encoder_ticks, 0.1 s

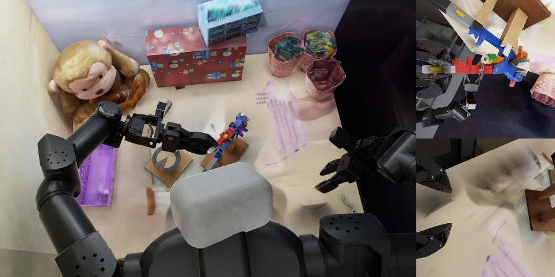R joints -46 -97 75 -118 -53 33 43, 245 -363 125, -5 46 -89, 77 -55 -33, 59. L joints -72 34 -101 -59 160 71 -10, 369 -23 230, -24 -94 -23, 33 -30 90, 17. Camera 6 15 1266, 35 -2 -93, -10 -99 -2
1528,948,2905,707,1450,2423,2541,59,1227,2439,902,1375,3865,2860,1939,17

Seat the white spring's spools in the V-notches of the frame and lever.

1635,916,2848,696,1489,2381,2508,60,1227,2439,902,1375,3865,2860,1939,0
